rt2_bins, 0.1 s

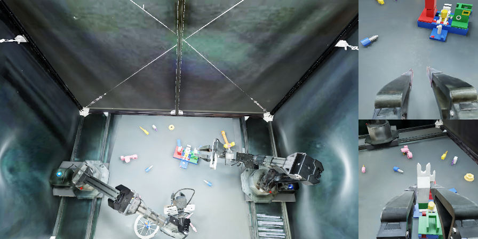R 126 -109 176, 17 96 -24, 98 -19 -5, 16. L -60 -9 78, 88 15 -45, 14 -99 -6, 20. Camera -202 5 1269, 43 -2 -90, 2 -100 3

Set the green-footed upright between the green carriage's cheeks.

0 130 126 126 127 126 126 255 128 128 128 128 128 128 169
